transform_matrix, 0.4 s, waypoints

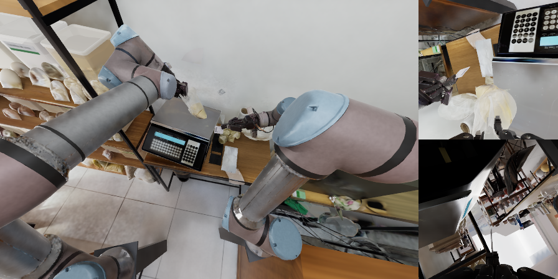R 493 -218 309, 8 97 -22, -87 17 46, 1. L 594 -47 414, -7 -61 -79, 48 67 -56, 2. Camera 78 -14 884, 51 -17 -84, -18 -98 9
right matrix: -0.487 -0.870 0.079 0.493 -0.154 0.174 0.973 -0.218 -0.860 0.462 -0.219 0.309; gripper: 0.001
left matrix: -0.874 0.481 -0.067 0.594 0.418 0.675 -0.608 -0.047 -0.248 -0.559 -0.791 0.414; gripper: 0.002

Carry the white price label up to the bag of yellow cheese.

right matrix: -0.483 -0.875 -0.001 0.506 -0.137 0.075 0.988 -0.206 -0.865 0.477 -0.157 0.340; gripper: 0.000
left matrix: -0.939 0.341 -0.038 0.584 0.274 0.678 -0.682 -0.036 -0.207 -0.651 -0.730 0.411; gripper: 0.000
